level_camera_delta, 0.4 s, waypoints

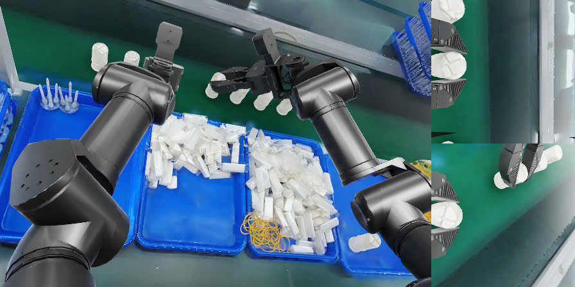R 264 690 592, -55 77 34, 53 0 85, 38. L 104 689 598, 7 67 74, 100 0 -10, 38. Camera 704, 31 83 47, 94 -35 0

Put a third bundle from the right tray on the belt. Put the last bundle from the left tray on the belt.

R498500499500500500528 L500500500500500500524
